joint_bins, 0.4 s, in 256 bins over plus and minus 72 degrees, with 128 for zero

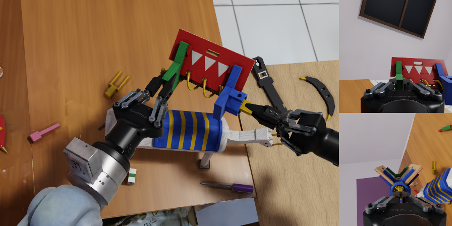R joints -48 50 9 110 144 -22 30, 517 -26 280, 55 80 -24, -23 -14 -96, 7. L joints 39 -36 14 -105 -67 -4 -2, 585 107 263, 81 -57 -10, -53 -80 27, 14. Camera 294 213 872, 34 -16 -93, -6 -99 14

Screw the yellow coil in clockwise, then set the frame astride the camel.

127 128 128 128 128 128 127 67 128 128 128 128 128 128 128 0
